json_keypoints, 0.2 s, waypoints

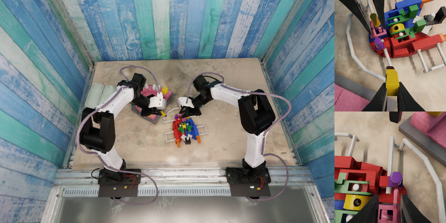R 301 -6 69, -19 67 -71, 97 26 -2, 24. L 283 110 124, -6 -64 -77, -99 12 -1, 12. Camera -176 59 924, 50 1 -86, -1 -100 -2
{"right": {"points": [324.6, -86.6, 154.2, 280.2, -11.4, 69.1, 322.4, 0.1, 68.4]}, "left": {"points": [290.8, 187.3, 215.3, 267.4, 112.2, 123.3, 298.7, 108.5, 123.7]}}

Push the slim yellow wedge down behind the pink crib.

{"right": {"points": [324.1, -84.9, 156.5, 280.3, -8.7, 71.8, 322.7, 3.0, 71.9]}, "left": {"points": [290.8, 187.1, 215.6, 273.3, 111.5, 123.6, 293.1, 109.2, 123.9]}}
